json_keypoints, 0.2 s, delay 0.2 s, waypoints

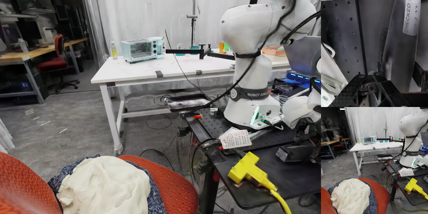R -203 -66 32, 33 -3 -94, -94 7 -33, 47. Camera -476 411 408, 87 -14 -48, -19 -98 -5
{"arm": {"points": [-242.6, -62.4, 145.2, -171.5, -68.3, 43.1, -234.9, -63.5, 20.8]}}

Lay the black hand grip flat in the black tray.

{"arm": {"points": [-267.8, -15.6, 247.5, -216.4, -28.0, 138.9, -241.6, -22.0, 129.7]}}
